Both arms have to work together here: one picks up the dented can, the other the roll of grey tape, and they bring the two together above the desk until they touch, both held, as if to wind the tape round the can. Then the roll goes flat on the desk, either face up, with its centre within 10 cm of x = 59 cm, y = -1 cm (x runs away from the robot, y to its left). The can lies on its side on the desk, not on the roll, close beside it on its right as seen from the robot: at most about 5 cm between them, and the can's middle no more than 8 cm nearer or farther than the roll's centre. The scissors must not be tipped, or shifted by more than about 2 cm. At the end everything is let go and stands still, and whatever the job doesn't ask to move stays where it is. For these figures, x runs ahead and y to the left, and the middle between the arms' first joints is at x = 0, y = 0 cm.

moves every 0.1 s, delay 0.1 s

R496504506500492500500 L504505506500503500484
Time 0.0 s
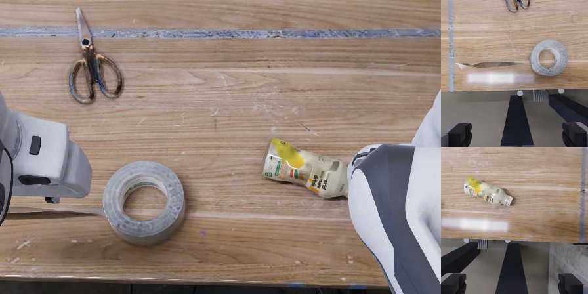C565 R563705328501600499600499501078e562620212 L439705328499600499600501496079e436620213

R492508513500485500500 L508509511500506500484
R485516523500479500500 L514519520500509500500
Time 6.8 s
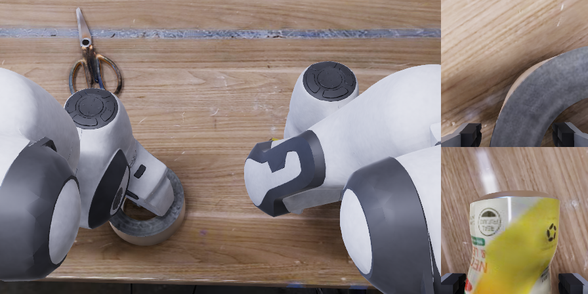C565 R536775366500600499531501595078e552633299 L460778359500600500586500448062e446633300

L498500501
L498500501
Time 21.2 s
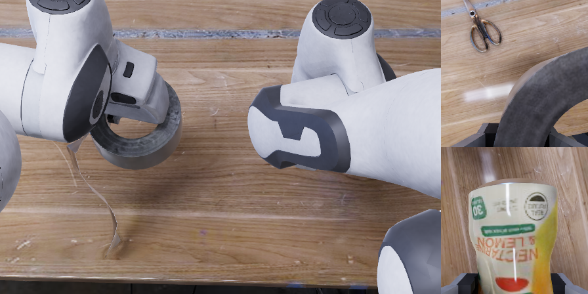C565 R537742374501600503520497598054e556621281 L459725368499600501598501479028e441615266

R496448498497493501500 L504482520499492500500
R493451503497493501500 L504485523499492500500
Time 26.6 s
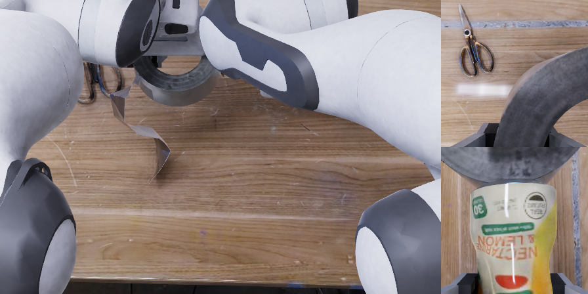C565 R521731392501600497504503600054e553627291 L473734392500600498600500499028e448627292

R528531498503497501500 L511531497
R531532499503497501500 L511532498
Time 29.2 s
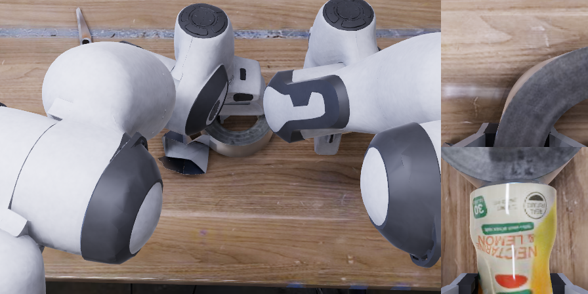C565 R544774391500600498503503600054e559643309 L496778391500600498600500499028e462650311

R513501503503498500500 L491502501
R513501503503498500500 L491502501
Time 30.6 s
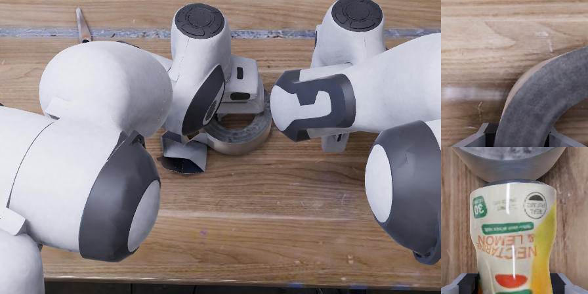C565 R547774393499600500502500600054e560644309 L495778392500600500600500499028e461650311

R502500496 L496501496
R501500496 L497501496
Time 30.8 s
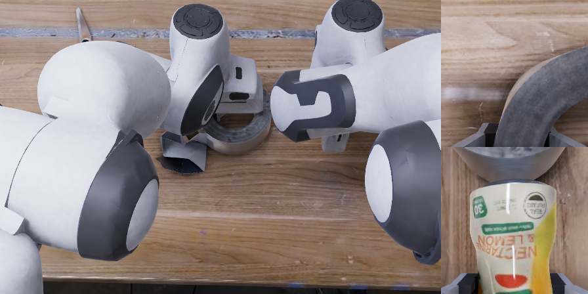C565 R547774393499600500502500600054e560644309 L495778392500600500600500499028e461650312

R501500496 L497501496
R501500496 L497501496
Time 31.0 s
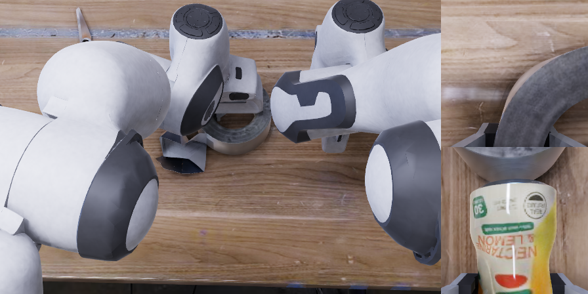C565 R547774393499600501502499600054e560643309 L495778392501600500600499499028e461650312

R501500496 L497501496
R501500496 L497501496
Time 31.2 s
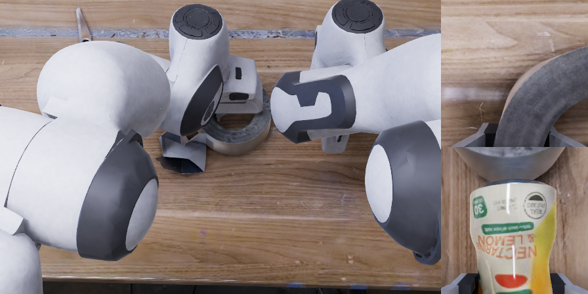C565 R547774393499600501502499600054e560643309 L494778392501600500600499499028e460650312

R501500496 L498501497
R501500497 L499501497
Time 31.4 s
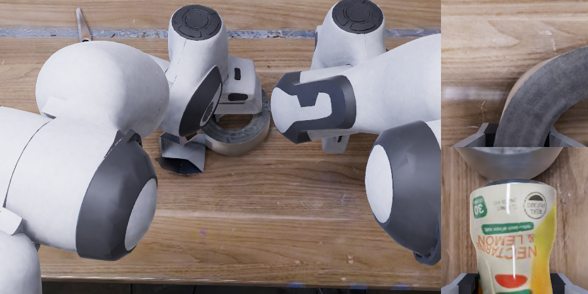C565 R547774393499600501502499600054e560643309 L494778392500600500600500499028e460650311

R500500498 L500501498
hold
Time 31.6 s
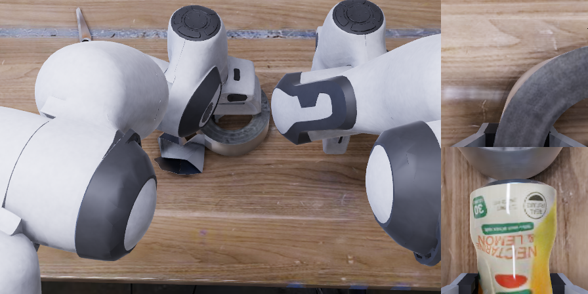C565 R547774392500600501502499600054e560643309 L494778392500600500600500499028e460650311

hold
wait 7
R500500500499500500525 L500501498499501500535
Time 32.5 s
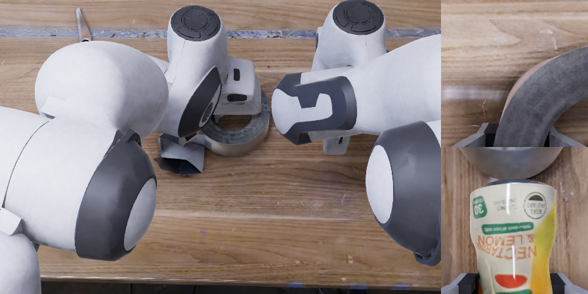C565 R548774392500600500502500600054e560643309 L494778392500600500600500499028e460650311

R500500500499500500525 L500501498499501500535
R500500501499500500518 L501499500499500500526
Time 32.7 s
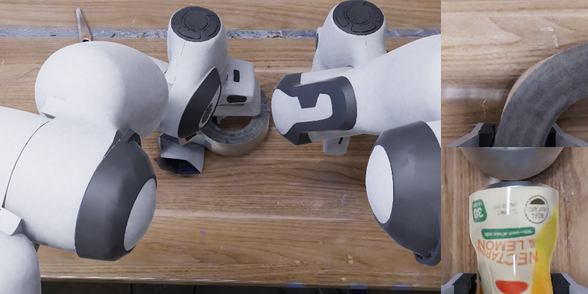C565 R548775391500600500502500600079e560643309 L493779390500600499600500498058e460650311

R500498503 L502497504500500500505
R500497505 L503495506
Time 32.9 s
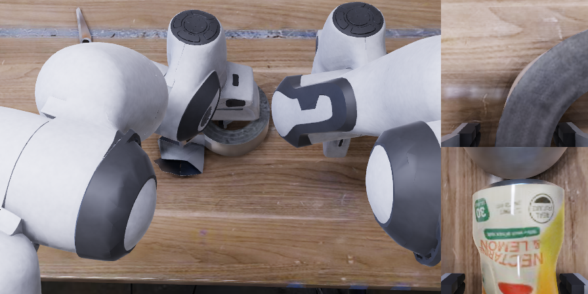C565 R548775391500600500502500600077e560643309 L493780390499600498600501498064e460650311

R500497505 L503495507
R500497505 L504495507
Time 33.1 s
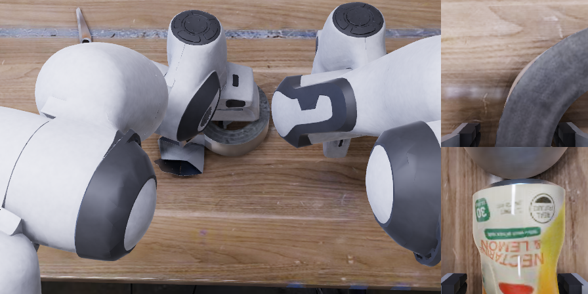C565 R548775391500600500502500600077e560643309 L493780390499600498600501497064e460650311

R500497505 L504495507
R500491505 L504489507
R500485505 L504482507
R500473505 L504470507
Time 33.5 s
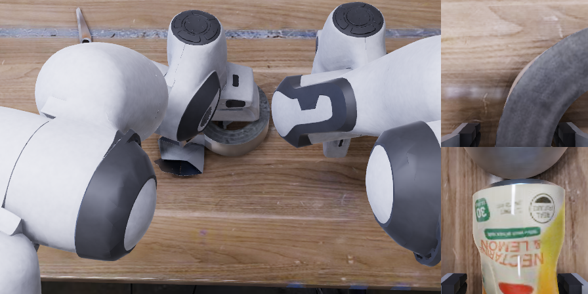C565 R548775391500600500502500600077e560643309 L493780390499600498600501497064e460650311

R499462504 L504459507
R499448504 L503445506
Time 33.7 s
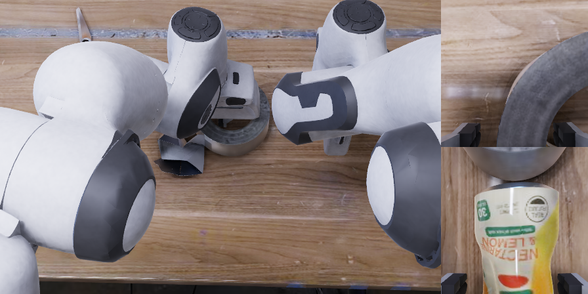C565 R548773391500600499502501600077e560642308 L493777390499600498600501497064e460648310

R499438502 L503435504
R498432500 L502429502
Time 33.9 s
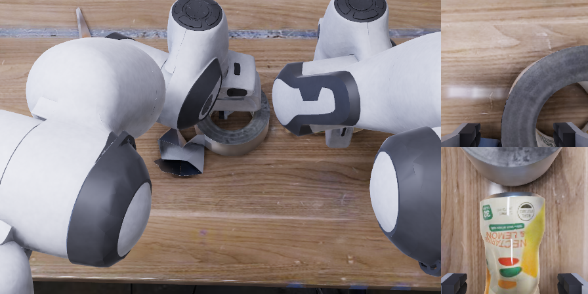C565 R548766392501600500501500600077e560639305 L493771391499600498600501497064e459645308

R498430498 L502427500
R498439496 L502437499
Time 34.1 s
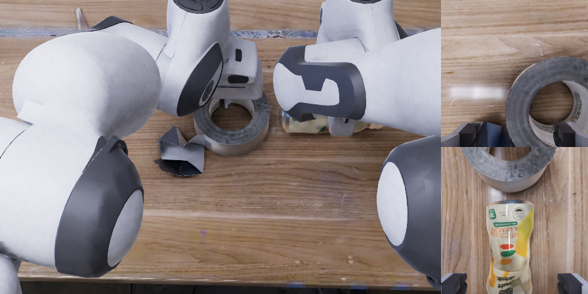C565 R548757393501600500501500600077e560634301 L493761392498600499600502497064e458641305

R497450495 L502448499
R497469494 L502467499
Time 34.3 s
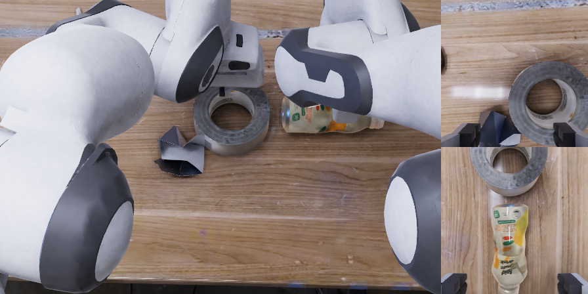C565 R548746394502600500501500600077e561630296 L493750392498600499600502497064e456636300

R496484494 L502482499
R496494494500501503500 L502491500500499497500
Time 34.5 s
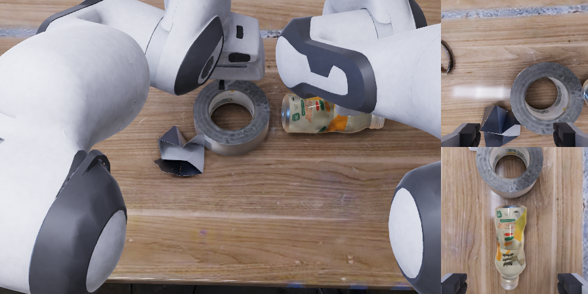C565 R548742393503600500501500600077e561629294 L493747391498600499600502497064e456634298

R496498495500501503500 L503495501500499497500
R496498496500501503500 L503494502500498497500
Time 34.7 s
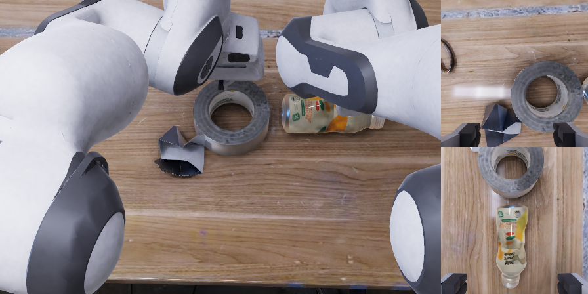C565 R548743393503600500501500600077e561628293 L493747391498600499600502497064e456634298

R496496498500501503500 L504493504501498497500
R496496499500501503500 L505492504501498497500
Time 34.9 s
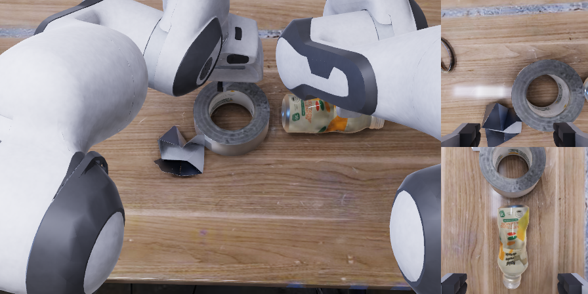C565 R549743392503600500501500600077e561628293 L493748390498600498600502497064e456634298

R496495499500501503500 L505492504501498497500
R496495499500501503500 L505492504501498497500
R496495499500501503500 L505492504501498497500
R496495499500501503500 L505492504501498497500
R496495499500501503500 L505493504501498497500
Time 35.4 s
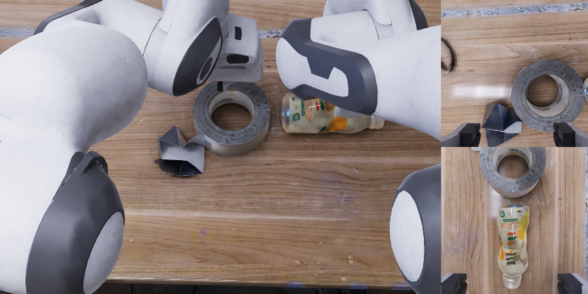C565 R548743392503600499501500600077e561628293 L493747391498600499600502497064e455633298

R496496499 L504495504500499497500
R497496499 L503497503
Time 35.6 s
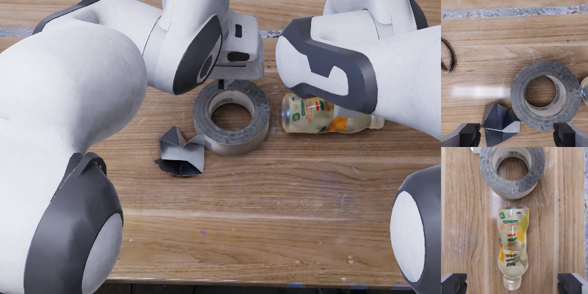C565 R548743392501600500502500600077e561628293 L493746391499600499600501498064e455633298

R499498499 L502499503
L502500503
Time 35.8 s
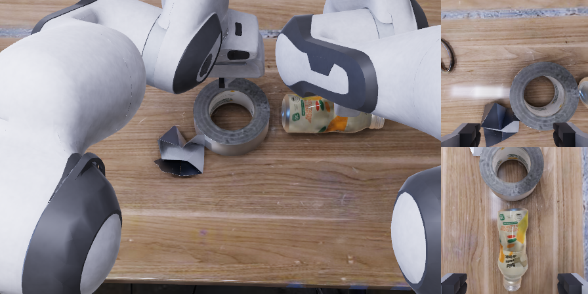C565 R548742392501600500502500600077e561628293 L493746391499600499600501498064e455633298

L502500503
L503500503
L503500502
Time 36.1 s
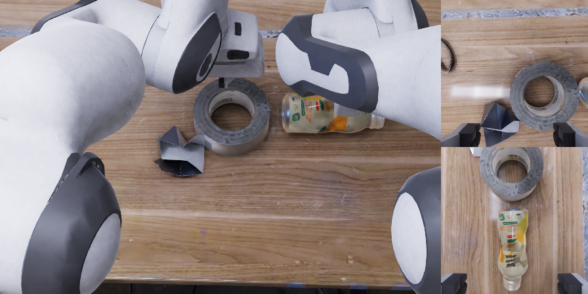C565 R548742392500600500502500600077e561628293 L493746391500600499600500498064e455633298

L502500503
L502500503
